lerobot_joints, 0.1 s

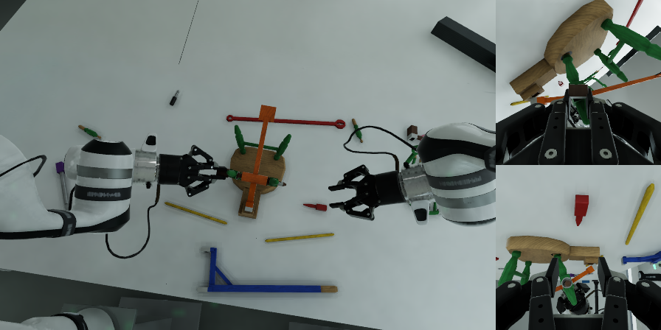R joints 16 -3 -9 -146 67 124 44, 413 -188 90, -3 76 -65, -100 -4 0, 45. L joints -4 -1 -15 -150 -105 125 11, 433 115 103, 25 -89 -39, 78 -5 62, 22. Camera 140 8 756, 45 5 -89, 14 -99 1
{"right_j1.pos": 16.0, "right_j2.pos": -2.6, "right_j3.pos": -9.2, "right_j4.pos": -146.2, "right_j5.pos": 66.9, "right_j6.pos": 124.2, "right_j7.pos": 44.5, "right_grip.pos": 51, "left_j1.pos": -4.1, "left_j2.pos": -0.8, "left_j3.pos": -15.3, "left_j4.pos": -150.2, "left_j5.pos": -105.2, "left_j6.pos": 124.8, "left_j7.pos": 10.6, "left_grip.pos": 25}

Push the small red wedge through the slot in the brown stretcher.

{"right_j1.pos": 15.4, "right_j2.pos": -1.7, "right_j3.pos": -9.9, "right_j4.pos": -149.1, "right_j5.pos": 71.2, "right_j6.pos": 126.7, "right_j7.pos": 40.7, "right_grip.pos": 52, "left_j1.pos": -4.1, "left_j2.pos": -0.8, "left_j3.pos": -15.3, "left_j4.pos": -150.2, "left_j5.pos": -105.2, "left_j6.pos": 124.8, "left_j7.pos": 10.6, "left_grip.pos": 0}
